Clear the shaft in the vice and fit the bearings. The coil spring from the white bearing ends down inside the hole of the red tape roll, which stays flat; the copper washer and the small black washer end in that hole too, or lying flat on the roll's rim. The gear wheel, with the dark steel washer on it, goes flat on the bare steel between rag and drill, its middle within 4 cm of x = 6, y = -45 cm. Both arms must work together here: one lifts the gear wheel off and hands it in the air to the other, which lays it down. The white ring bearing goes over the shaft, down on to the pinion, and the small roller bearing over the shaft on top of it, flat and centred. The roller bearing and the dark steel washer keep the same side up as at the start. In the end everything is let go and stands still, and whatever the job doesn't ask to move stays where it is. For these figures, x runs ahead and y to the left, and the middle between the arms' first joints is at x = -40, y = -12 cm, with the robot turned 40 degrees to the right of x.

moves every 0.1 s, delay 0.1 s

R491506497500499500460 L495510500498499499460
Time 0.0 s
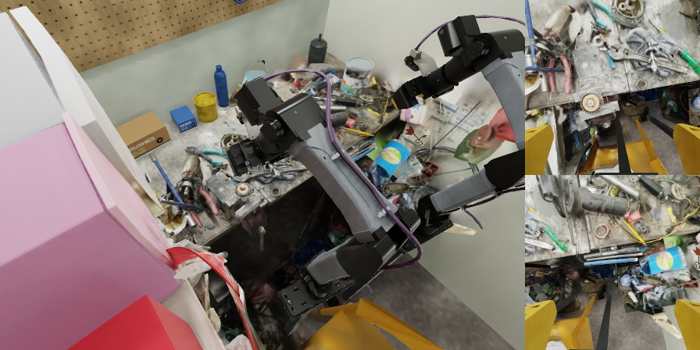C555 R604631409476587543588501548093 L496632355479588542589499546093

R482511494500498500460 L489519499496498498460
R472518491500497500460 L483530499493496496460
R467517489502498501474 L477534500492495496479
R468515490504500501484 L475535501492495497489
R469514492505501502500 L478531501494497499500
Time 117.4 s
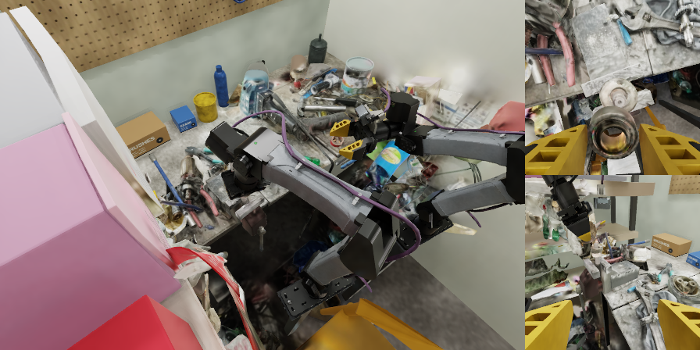C555 R550646381403509478478502598065 L486656347487594532592500539037

L507490497504502500500
L506491498503502501500
L504494499
L502497500
hold
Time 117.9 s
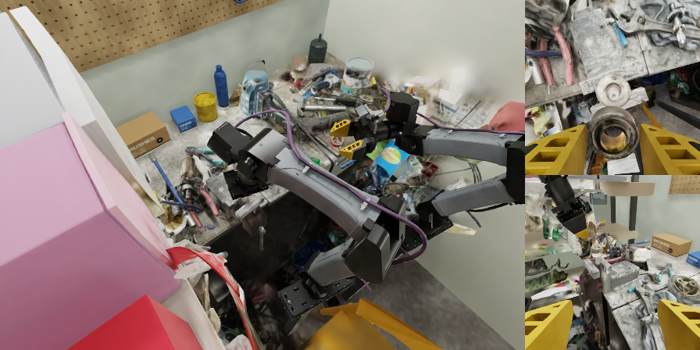C555 R550646381403509478478502598065 L488653347487593535593499537037

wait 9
L497503506
L495506512
L493510515
L491513517
L491513514
L492515510
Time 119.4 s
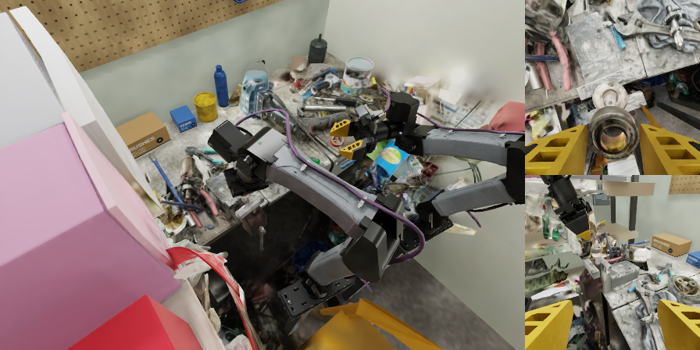C555 R550646381403509478478502598065 L488654349487592536593499536037

L494517506
L496517505
L496515506
L494513508499498500500
L494512509498499500500
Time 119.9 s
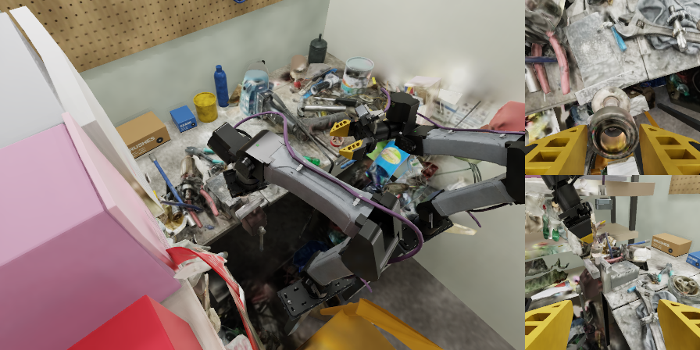C555 R550646381403509478478502598065 L487656350487592536593499536037

L494513510497499499500
L494512508495499499500
L494510506495498499500
L494508505493498498500
L495508504491498497500
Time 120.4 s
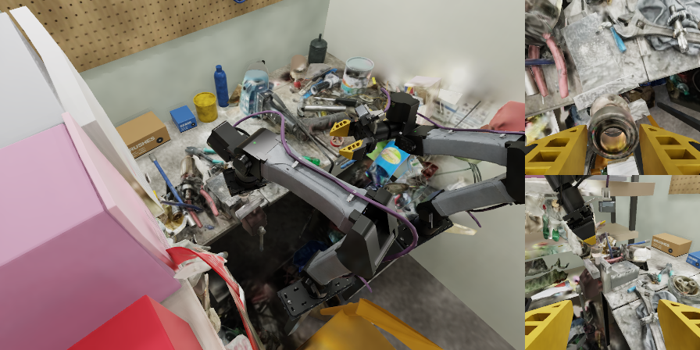C555 R550646381403509478478502598065 L487658352488593535593498536037

L497508502489498496500
L499507499488498497500
L500505498490498497500
L500504498491498498500
L500505497493498498500
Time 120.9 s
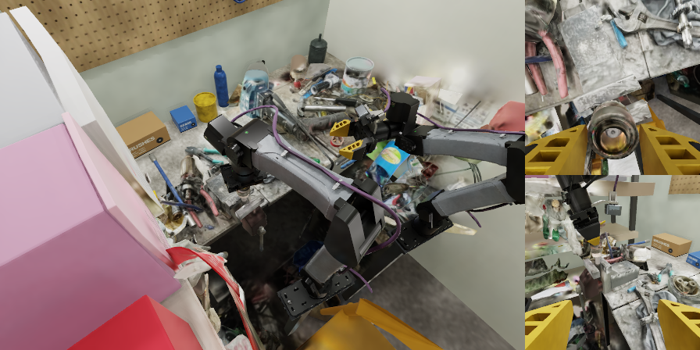C555 R550646381403509478478502598065 L486659353492596528593498536037

L500505498494498499500
L500505498495498499500
L499504499496498499500
L499503500497499500500
L499502500
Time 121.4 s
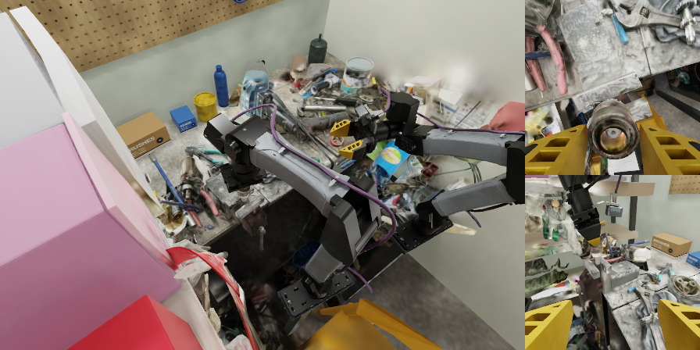C555 R550646381403509478478502598065 L486660353493597524593498537037

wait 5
L500502500
L500504500
L500504500
L501504499
L501504499499500499519
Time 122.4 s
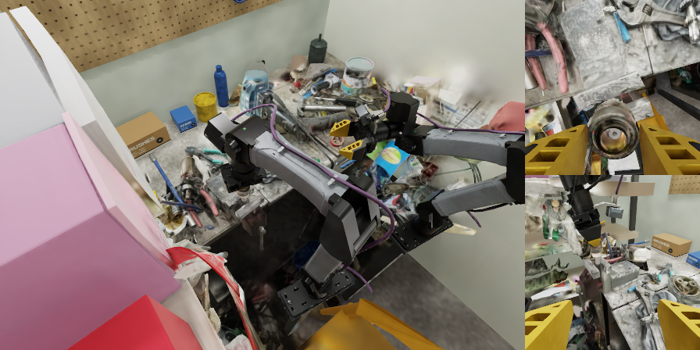C555 R550646381403509478478502598065 L486660353492597522593499538037

L501504499499500499519
L501504499499500499512
L501504499
L501504499
L501504499
L501494499
L501485499
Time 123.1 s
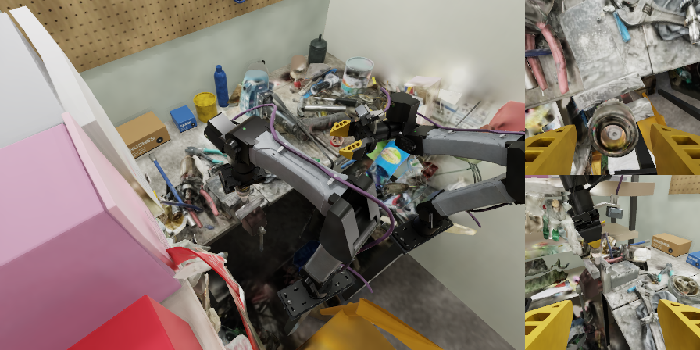C555 R550646381403509478478502598065 L485660353492597522593499538055

L501470498
L502457497
L508458485502500502500
L513465473503500503500
L515480471
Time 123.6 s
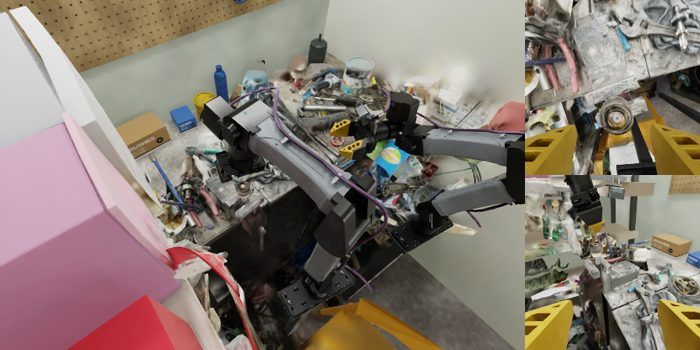C555 R550646381403509478478502598065 L485649354490596524593500538055

L513483474502501503500
L510489480502502503500
L509495484
L507497485
L506497488
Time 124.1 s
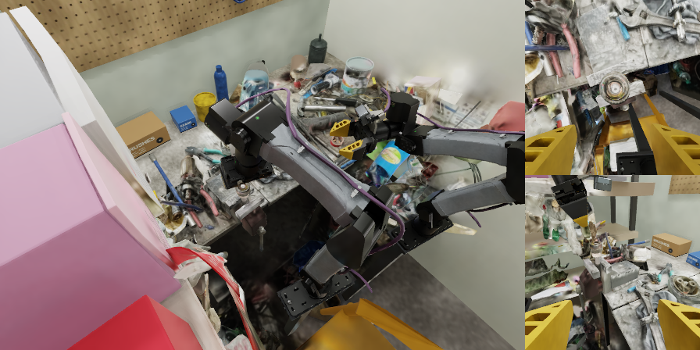C555 R550646381403509478478502598065 L488645347488596525592502538055

L505496490
L506497492
L506497493
L505497493
L505496493
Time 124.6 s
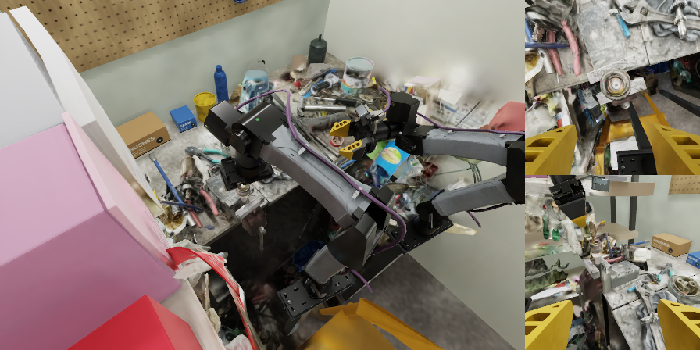C555 R550646381403509478478502598065 L488645346488596524593502538055

L504496495
L504498498
L503500500
L501501501
hold
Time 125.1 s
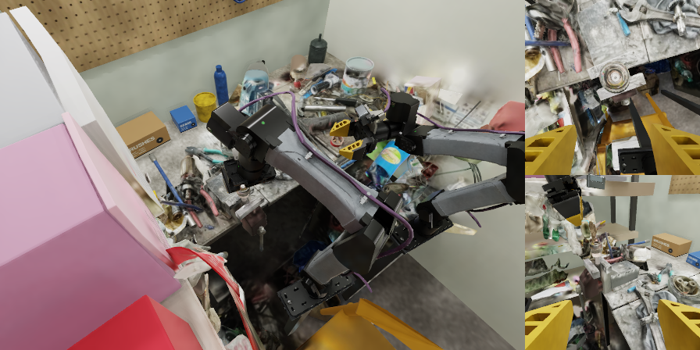C555 R550646381403509478478502598065 L489643344487596525593503537055

hold
hold
hold
hold
hold
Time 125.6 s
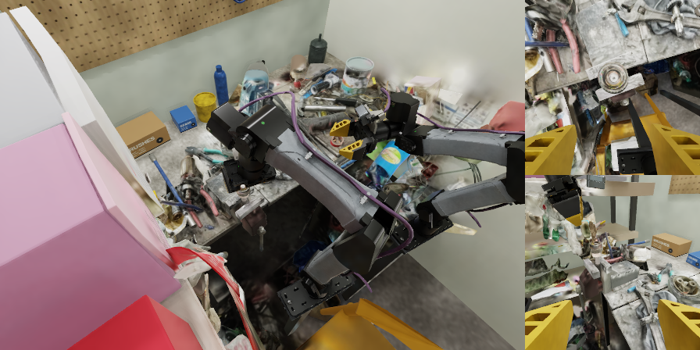C555 R550646381403509478478502598065 L489643344488596526593502537055

hold
hold
hold
hold
hold
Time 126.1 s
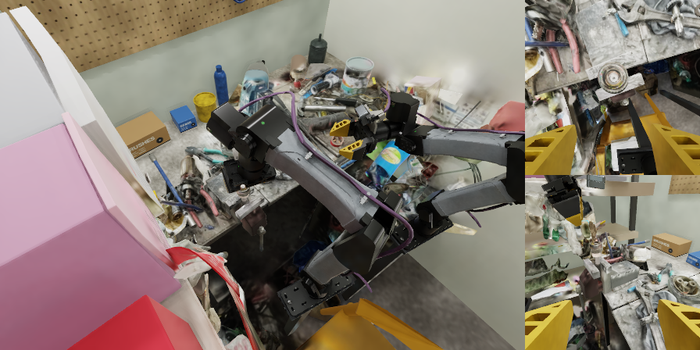C555 R550646381403509478478502598065 L490643344488596526593502537055

hold
hold
hold
hold
hold
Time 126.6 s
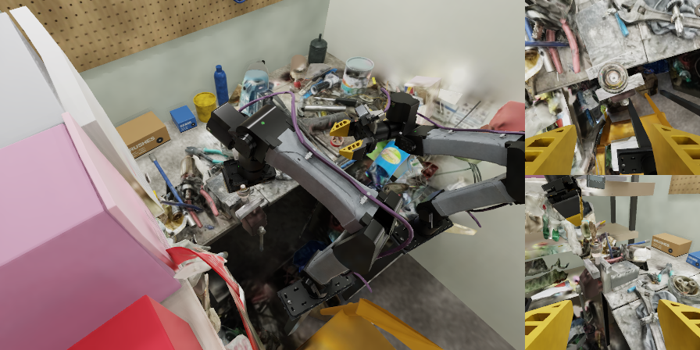C555 R550646381403509478478502598065 L490643344488596526593502537055

done
